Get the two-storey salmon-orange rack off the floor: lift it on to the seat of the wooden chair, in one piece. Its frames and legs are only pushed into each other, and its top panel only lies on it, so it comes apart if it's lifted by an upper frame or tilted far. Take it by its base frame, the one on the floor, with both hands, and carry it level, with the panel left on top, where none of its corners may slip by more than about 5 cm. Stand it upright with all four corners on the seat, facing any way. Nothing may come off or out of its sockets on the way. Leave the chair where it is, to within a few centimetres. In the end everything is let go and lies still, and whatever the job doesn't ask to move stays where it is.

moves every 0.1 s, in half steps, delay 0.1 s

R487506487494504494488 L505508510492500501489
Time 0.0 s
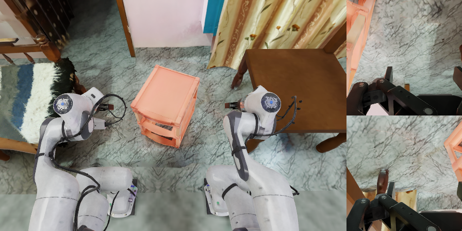C561 R579709383501586550400501500088e564670232 L402709381502587550400502500088e413670230

R474512472489510489488 L513516519486500503489
R455520453483518481488 L514528533476500504490
R446522438482524477500 L513532545468500504500
R456516439484522477500 L511528547468498504500
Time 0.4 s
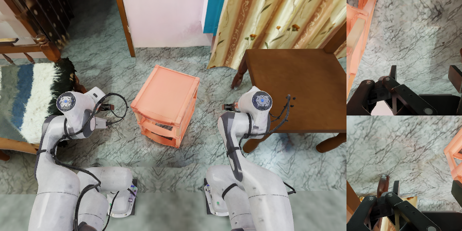C561 R573712380506589544400506503076e562670232 L403713382501589545400501501078e413666234

R460516433488522475500 L505528552468500500500
R463518431488524477500 L501530552468500498500
R461520431489524477500 L497532548468500496500
R453524431491522477500 L493536548470502492500
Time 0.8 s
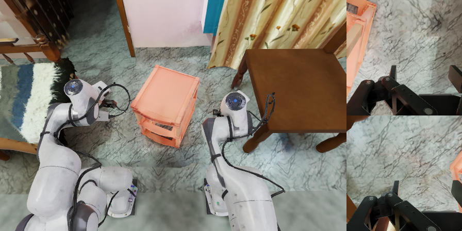C561 R565716371521592534402519511076e557673229 L403719388500595532400500501078e413655247

R446528432493520480500 L491538547471504490500
R439532430495518482500 L489540549471506486500
R434536431497516484500 L489544549471508484500
R434538431499514486500 L489548549473508482500
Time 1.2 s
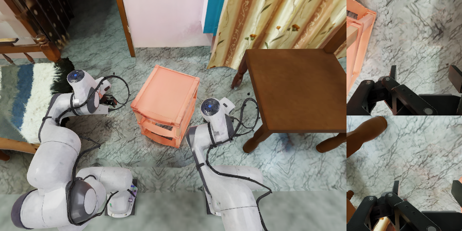C561 R557721362536590526407532518076e555677227 L401726394503598519400503501078e411647262

R436538434501514488500 L489552549473508480500
R438542436505512488500 L491554549477510478500
R440544438507512490500 L493556548480510477500
R442544440509510491500 L493556546482510477500
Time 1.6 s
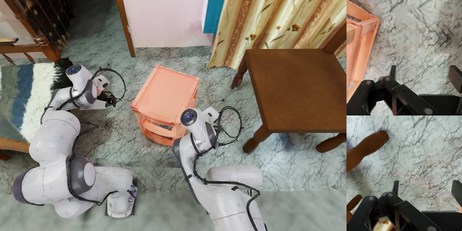C561 R546727353545586523411540522076e556680225 L399735399513599508401512503078e409643278

R444548444513508493500 L499556544484512477500
R443550446515506493500 L503558542486512475500
R445552448516504495500 L507558543488512473500
R447556452518502497500 L511560539492512473500
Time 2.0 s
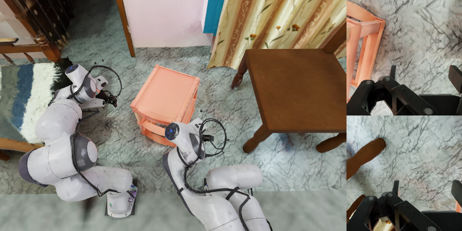C561 R536735345550583525414545526076e559684222 L398745404524597500403524506078e408642293

R447558456522502499500 L514560537494512474500
R449560460524500500500 L518560535496512474500
R448564470528498504500 L524558534498512472500
R447566480532496506500 L528556532500512472500
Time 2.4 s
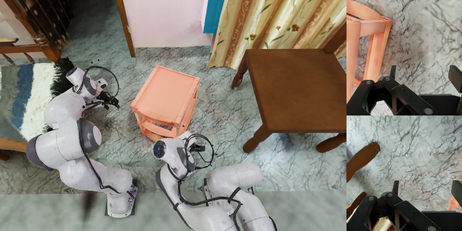C561 R526744338553579532415545529076e563688220 L400755408536593496408537510078e409643306

R451564489532494508500 L530554530502510472500
R452566497533494510500 L534554526504510474500
R452568503535492514500e528572476 L536554524504510472500
R453566507535492514500e524574476 L537552522506510472500
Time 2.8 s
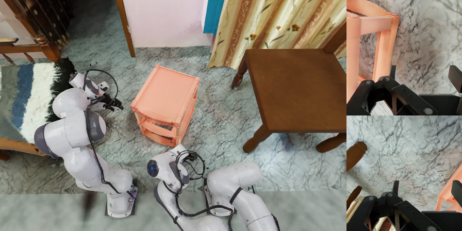C561 R517756334550575544413540531076e567693218 L406765411548588495414548515078e410645317

R457566517537492517500 L541552523508510472500
R458564525539492519500 L545554523510510471500
R464556530535492520500 L543548521510508473500
R467556538535492522500 L549548519512508473500
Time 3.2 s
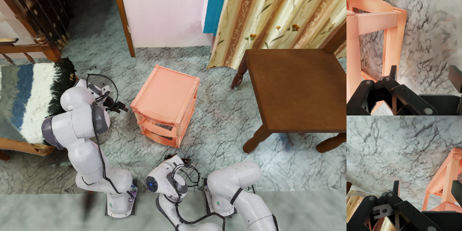C561 R509768334543570558410529531076e568699216 L412774413559581496421558520078e410649326

R467558544534492526500 L553548520512508473500
R469552546530494526500 L551544517512508473500
R470552556530496526500 L553544518514508473500
R472548562526498526500e465576486 L553542518514508473500
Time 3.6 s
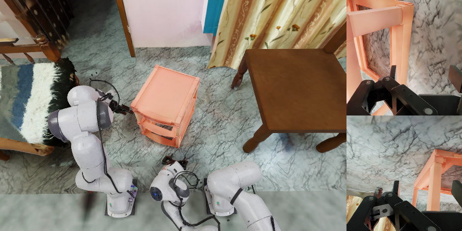C561 R503779337532565569406515529076e568706214 L420782414568573498429566526078e411652333

R474544566524498526500e457574489 L549536517514506475500
R478532561521500521500 L539528515511504479500
R480522555519502519500 L533520514509504483500
R479518545515502519500 L527512514509502485500
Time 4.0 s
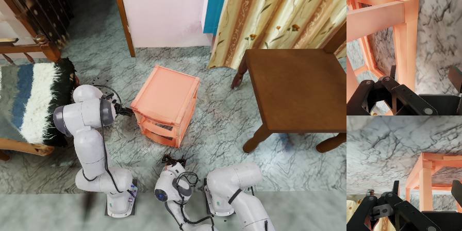C561 R500788344523561576404503527076e564712213 L427788414575567500437571531078e411656339

R479516539511502517500 L525508516509502485500
R482512535509502515500 L521506513509502487500
R484510533509502513500 L519504513507502488500
R486508531507502513500 L515504513507502488500
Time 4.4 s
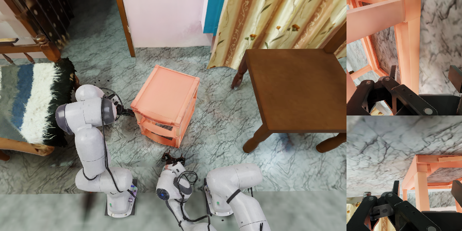C561 R499791347520559578404496527076e560716213 L431791415577563500440573534078e411658342

R486506531507502513500 L515502513507500488500
R488506531507502513500 L515504513507500488500
R488506531509502511500 L515504511507500488500
R490502527507502509500 L511502511507500490500
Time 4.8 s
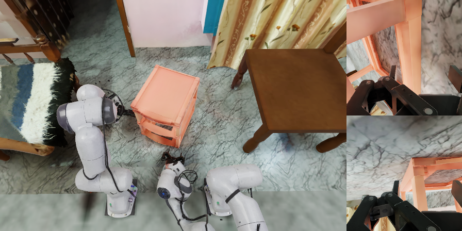C561 R498794349517559579404492527076e557717213 L433792415579562501442573535078e411659343

R490496523508502507500e480518501 L507498511505500492500
R491492521506502506500e484514501 L505496510505500492500
R493492518506502506500 L503494512505500492500
R495492518506502506500 L503492512505500492500
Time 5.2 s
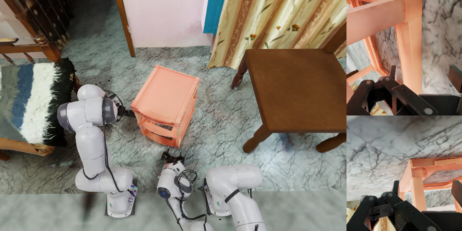C561 R497795350517558580404491527076e556718213 L433793415579561501443574536078e411660344

R495492516506502506500 L503494512505500492500
R495492516506502506500 L503494510504500494500
R495492516504502504500 L503494510502500494500
R495492516504502504500 L503496510502500494500
R495492516504502504500 L503496510502500494500
R495492516504502504500 L503496510502500494500
R495492516504502504500 L503496510502500494500
R495492516504502504500 L503496510502500494500
R495494516504502504500 L503496508502498494500
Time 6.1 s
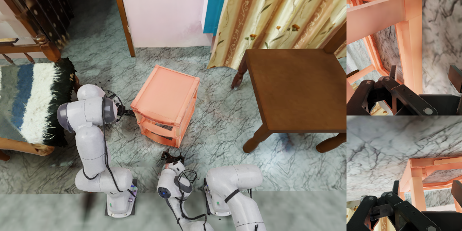C561 R497794351516558580404490527076e555718213 L434793415580560501444574537078e411660344

R495494512 L502498506
R495496508
R496498502
hold
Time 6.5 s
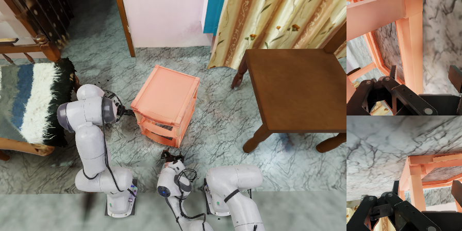C561 R497794352517557580404489527076e554719213 L434792416581559502445575537078e410660345

hold
hold
hold
hold
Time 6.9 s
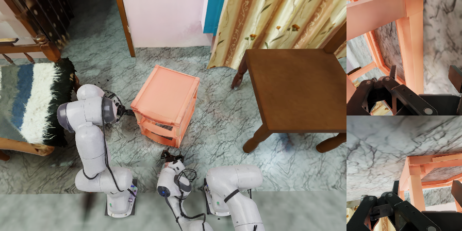C561 R497794352516557580404489527076e554719213 L434792416581558502445575537078e410660345

R505512520 L514502503
R509524541 L528506508
R518534559 L539510513
R522536568 L539514515
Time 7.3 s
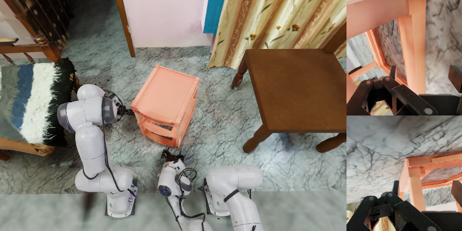C561 R497795354515557581405486527076e551720213 L436792417582557503446576537078e410661345

R520534565 L535518514
R511524545 L521518511500500506500
R506520532 L517518509500500506500
R505516522e449490519 L515516509499500508500
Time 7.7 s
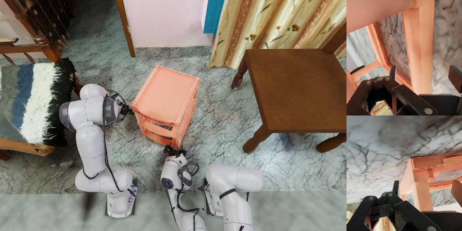C561 R501800364517556581405486529076e538723217 L441793418583556502448576538078e411661346

R505516518498494498500e457488519 L515516509499500508500
R507516515 L515514509499500508500
R507516513 L513514509500500506500
R504512506496498496500 L510514507500498506500
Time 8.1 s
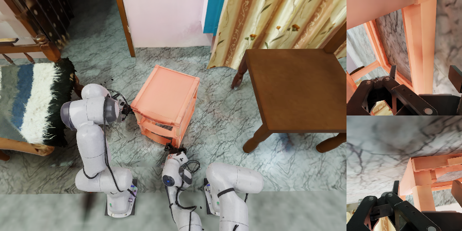C561 R502801368516556582405486528076e532723219 L444793419583556502448576538078e412662346

R502510506496498498500 L508514507500498506500
R502510506496496498500 L510514507499498508500
R503512508496496498500 L512514507499500508500
R504510506496496496500 L510514507499500508500
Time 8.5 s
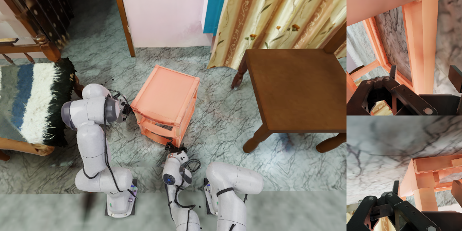C561 R502802369516556581405486528076e529724220 L445794419583556503447576538078e412662347

R502508502496498496500 L506512504499500508500
R498506498 L502512504500500506500
R496504494e487480507 L500512504500498506500
R496502494e490480505 L500512504500498506500
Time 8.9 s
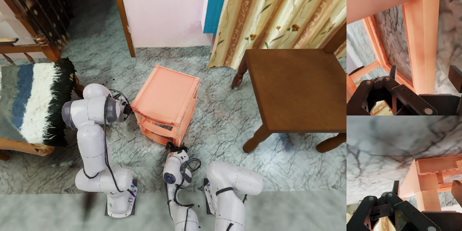C561 R503803371516556581405486528076e527724222 L446794420583556502447576538078e413662347

R496502494 L500510502500498506500
R498504494496496498500 L500510502500500506500
R498504494496498498500 L500510502500500506500
R501504492494498496500 L500510502500500506500
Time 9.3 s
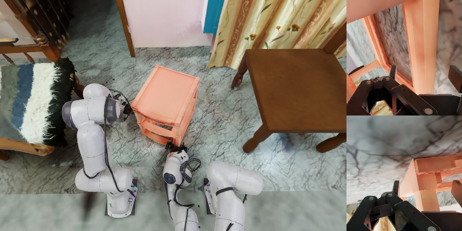C561 R503803371516555582405486528076e527724222 L446794420583556503447576538078e413662347

R499506492494498498500 L500510502500500506500
R499506492494498498500 L500510502500500506500
R499504490494498498500 L500510502500500506500
R499504490494498498500 L502508500
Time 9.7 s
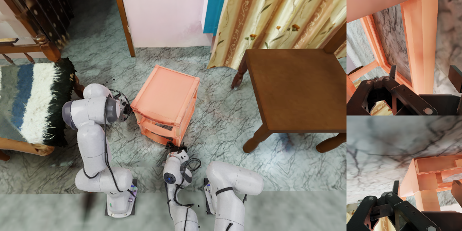C561 R503803371516555582405486528076e526724222 L446795420582557503447575538078e413662347

R499504490494496496500 L500504500
R499504490494496496500
R499504490494498498500
R499504490494498498500 L496500500
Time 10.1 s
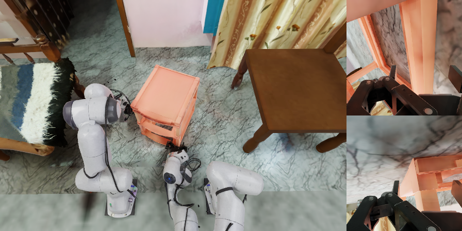C561 R503803371516555582405486528076e526724222 L446795420582558502446575539078e414663347

R499504490494498498500
R499504490494498498500
R499504490494498498500
R499504490494498498500
R499504490
R499504490
R501504490
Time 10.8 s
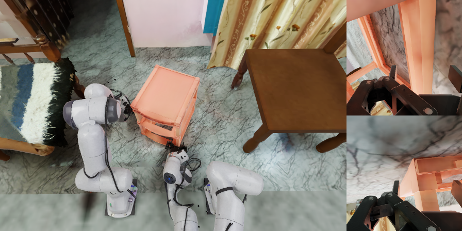C561 R503803371515556582405487527076e526723222 L446795420581558503445574539078e414663347

R500502494
R502500496
hold
hold
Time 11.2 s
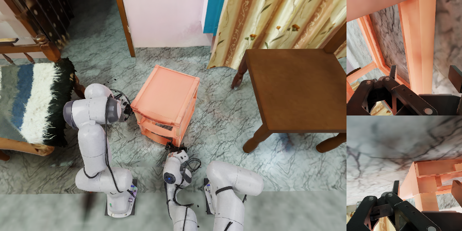C561 R502804370515557581405487527076e525721223 L446795420581558503445574538078e414663347

hold
hold
R502498498500500500460
R502498498500500500460
R502498498500500500460
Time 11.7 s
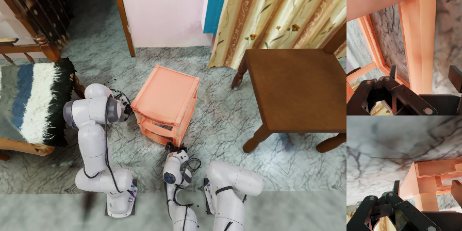C561 R502804370515557581405487527067e525721223 L446795420581558503445575538078e414663347

R502496498500500500460
R506500498498502498460
R506500498498502498460
R506494498496502500460
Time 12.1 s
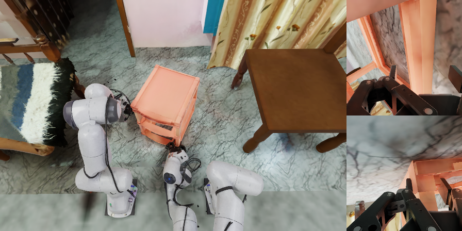C561 R502803370515557581404487526042e525721223 L446795420581558503445575538078e414663347

R506488498
R508476501490502501490
R508462503486502505490e479426521
R510450505482502507490
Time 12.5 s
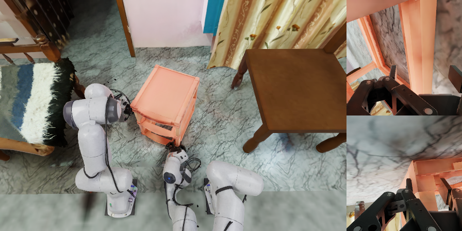C561 R502803370515558580404488526043e524719224 L446795420581558503445575538078e414663347

R512442507481502509490
R512448507483502509490
R512456507487502509490
R512472505494502506490
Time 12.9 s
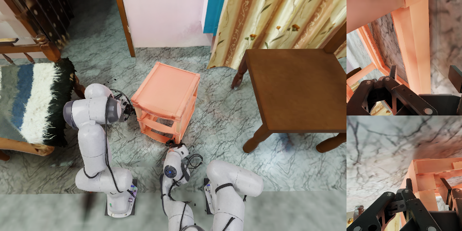C561 R502797371513565574405488527043e521708227 L446795420581558503445575538078e414663347

R510482503
R508486501
R508488503
R506486502
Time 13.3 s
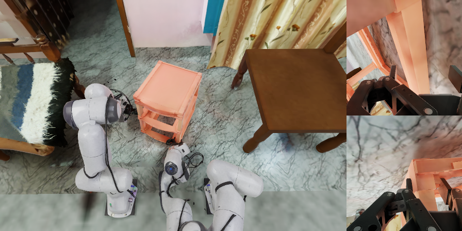C561 R502796371513568572405488528042e519702229 L446795420581558503445575538078e414663347

R506486502
R506486502
R506486502
R506486502 L510500499
R506486502 L520502497
R506488502 L534504494
R504488502 L547506493498500500500
R500492502 L551510491
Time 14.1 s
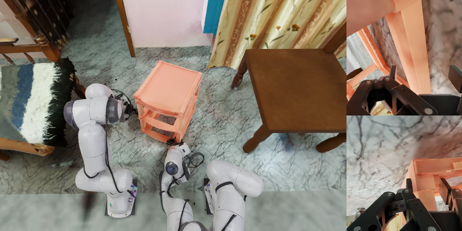C561 R503795371513568572405488529042e520702229 L448795420581558502446575538078e415663347

R496494502 L547514489
R494496500 L537514490
R494496500 L529516490
R494496500 L523516491
